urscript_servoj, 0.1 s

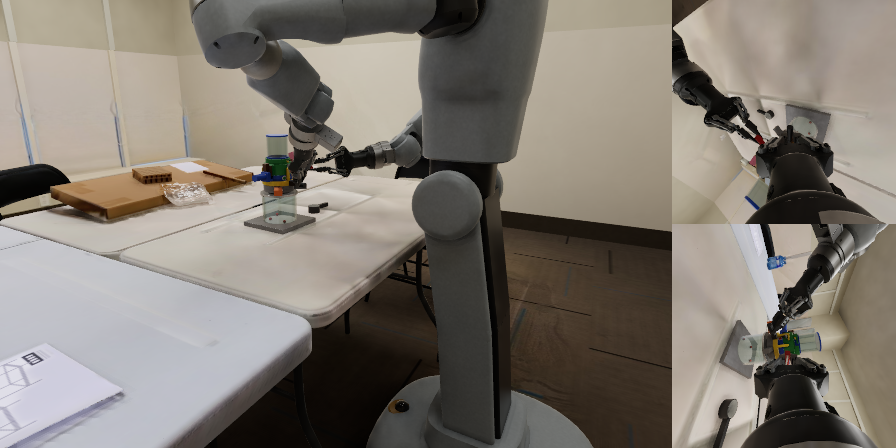R joints -14 29 -78 112 -23 -17 33, 454 -63 166, 73 67 -12, 17 -1 99, 12. L joints -7 -38 77 -121 50 6 38, 439 11 131, 46 -49 -74, 10 86 -51, 14. Camera -246 975 371, 49 -82 -29, -86 -51 0
servoj([-0.2470, 0.5119, -1.3562, 1.9467, -0.3949, -0.2940, 0.5742]) # right
rq_move(224) # right
servoj([-0.1297, -0.6547, 1.3455, -2.1131, 0.8683, 0.1124, 0.6699]) # left
rq_move(220) # left

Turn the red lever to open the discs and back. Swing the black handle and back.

servoj([-0.2935, 0.5582, -1.3678, 1.8725, -0.4626, -0.3366, 0.6740]) # right
rq_move(231) # right
rq_move(227) # left
